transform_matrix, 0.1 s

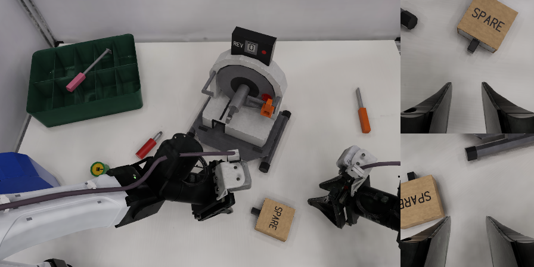R 212 -205 76, 54 69 -48, 78 -62 -3, 44. L 191 -12 79, 9 -80 -59, -99 -15 5, 34. Camera -3 6 703, 50 7 -86, 4 -100 -5
right matrix: 0.322 0.780 0.537 0.212 0.356 -0.625 0.695 -0.205 0.877 -0.033 -0.479 0.076; gripper: 0.044
left matrix: 0.126 -0.988 0.092 0.191 -0.576 -0.148 -0.804 -0.012 0.808 0.048 -0.588 0.079; gripper: 0.034

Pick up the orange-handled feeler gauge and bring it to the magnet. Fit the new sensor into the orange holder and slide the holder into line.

right matrix: 0.264 0.724 0.637 0.242 0.289 -0.689 0.664 -0.233 0.920 0.009 -0.392 0.100; gripper: 0.045
left matrix: 0.266 -0.934 0.239 0.200 -0.580 -0.353 -0.734 -0.004 0.770 0.057 -0.636 0.076
